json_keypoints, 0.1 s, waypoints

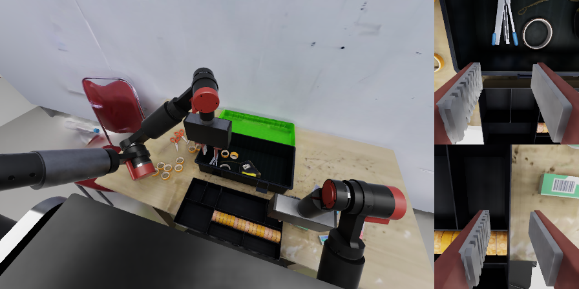R 318 -131 83, 14 0 -99, 0 -100 0, 29. L 456 163 142, 1 -1 -100, -1 -100 0, 35. Base. Head 18 52. Camera 106 18 660, 59 20 -78, 30 -95 -1
{"right": {"points": [301.5, -130.5, 201.7, 318.5, -106.7, 82.8, 318.4, -155.4, 83.0]}, "left": {"points": [455.0, 163.8, 261.8, 455.8, 135.6, 141.9, 456.1, 190.9, 141.6]}, "base": [0.0, 0.0, 0.000], "head": [0.314, 0.908]}

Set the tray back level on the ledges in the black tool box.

{"right": {"points": [303.1, -130.8, 202.8, 319.0, -107.1, 83.8, 318.7, -155.5, 83.9]}, "left": {"points": [366.5, 155.8, 214.4, 366.7, 127.0, 94.7, 366.8, 182.7, 94.2]}, "head": [0.313, 0.902]}
